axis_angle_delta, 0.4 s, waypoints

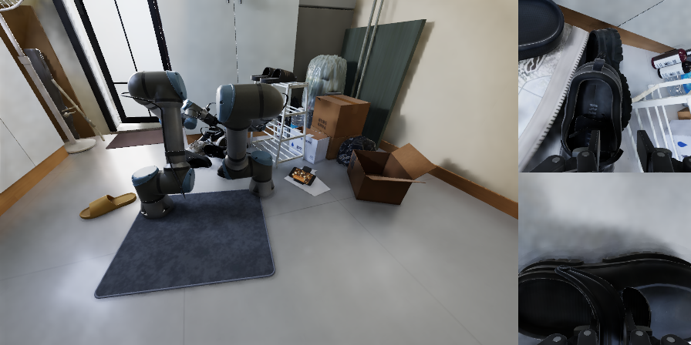R 253 -164 87, -1 0 -100, -53 85 0, 22. L 574 -158 201, 24 -74 -63, -15 -67 72, 38. Camera -847 3 700, 80 -25 -54, -30 -95 0

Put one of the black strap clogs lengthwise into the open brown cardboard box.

right position: -1.8 -3.3 14.8; rotation: -0.19 0.09 -0.98 8.7; gripper: 0.0
left position: 0.0 0.0 0.0; gripper: 3.8
